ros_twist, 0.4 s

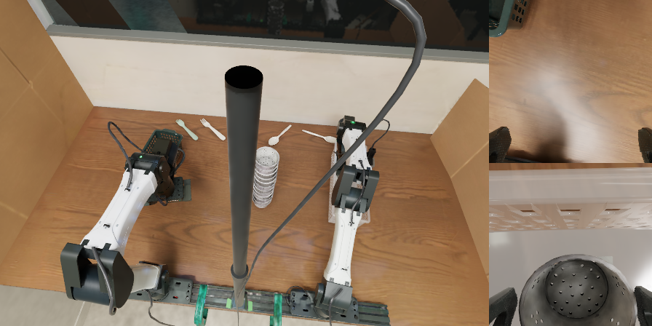R 496 -379 39, -4 -34 -94, -99 14 -1, 84. L 239 244 177, 15 5 -99, 23 -97 -1, 92. Camera -112 -8 930, 56 4 -83, 9 -100 2

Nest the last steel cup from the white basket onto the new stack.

right_twist: {linear: {x: 0.002, y: 0.000, z: 0.001}, angular: {x: 0.00, y: -0.01, z: 0.00}}
right_gripper: {position: 0.071}
left_twist: {linear: {x: 0.000, y: 0.000, z: 0.000}, angular: {x: 0.00, y: 0.00, z: 0.00}}
left_gripper: {position: 0.092}
